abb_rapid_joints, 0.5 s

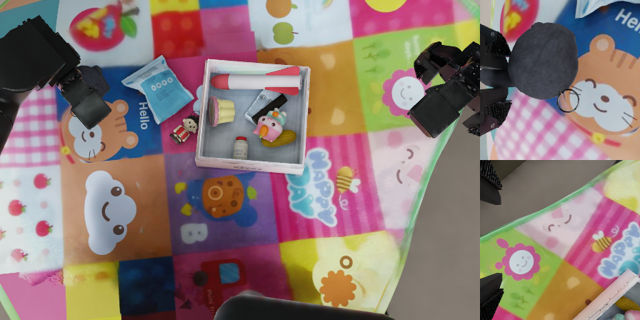R joints -64 -69 72 -109 14 5 82, 427 -318 193, 2 -1 -100, 83 56 1, 82. L joints -66 37 -74 -56 -51 -25 -61, 601 340 82, 28 22 -93, -59 81 1, 23. Camera 160 43 1133, 22 -2 -98, -10 -99 0
T_ROB_R: MoveAbsJ [-64.4,-69.1,72.1,-109.2,13.9,5.2,81.5], vmax, fine, tool0;
T_ROB_R: g_MoveTo 82.4;
T_ROB_L: MoveAbsJ [-65.6,37.1,-74.3,-55.9,-51.0,-25.5,-61.4], vmax, fine, tool0;
T_ROB_L: g_MoveTo 22.7;

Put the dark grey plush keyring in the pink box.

T_ROB_L: MoveAbsJ [-64.9,38.6,-74.0,-60.8,-51.1,-24.5,-62.8], vmax, fine, tool0;
T_ROB_L: g_MoveTo 0.0;
